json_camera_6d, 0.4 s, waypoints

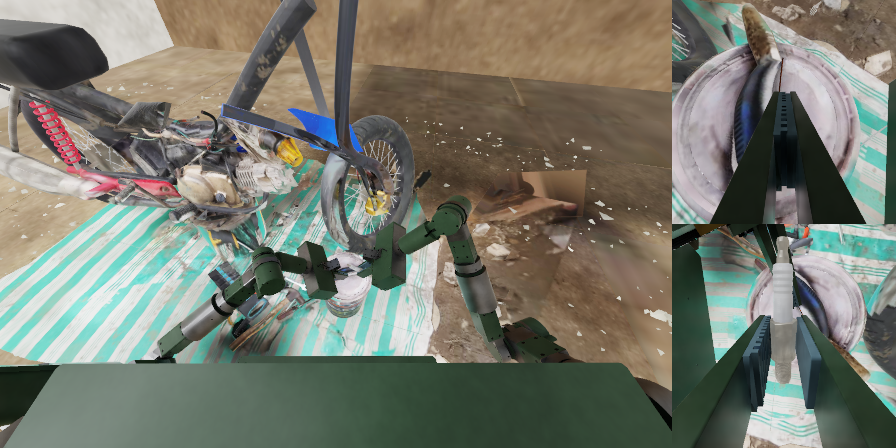R 77 133 648, -48 48 73, 19 -75 63, 17. L 21 162 712, 65 30 69, 30 74 -61, 1. Base. Camera 911, 0 -64 -77
{"right": {"position": [0.077, 0.133, 0.648], "rotation": [-0.854, -0.444, -0.271, 0.193, -0.755, 0.627], "gripper": 0.017}, "left": {"position": [0.021, 0.162, 0.712], "rotation": [0.694, -0.604, -0.392, 0.298, 0.737, -0.607], "gripper": 0.001}, "base": [0.000, 0.000, 0.000]}

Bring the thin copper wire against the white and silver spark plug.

{"right": {"position": [0.078, 0.131, 0.644], "rotation": [-0.855, -0.441, -0.273, 0.191, -0.757, 0.625], "gripper": 0.000}, "left": {"position": [0.022, 0.163, 0.712], "rotation": [0.694, -0.606, -0.389, 0.300, 0.735, -0.609], "gripper": 0.000}, "base": [0.000, 0.000, 0.000]}
